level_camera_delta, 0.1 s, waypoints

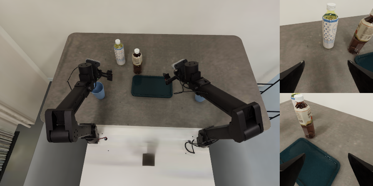R 165 756 544, -44 54 72, 85 0 52, 87. L -223 766 570, 27 51 82, 95 -1 -31, 89. Camera 927, -1 88 47, 100 2 0

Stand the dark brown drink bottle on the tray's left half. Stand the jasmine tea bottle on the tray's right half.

R463499523500497500502 L511496530501499500500
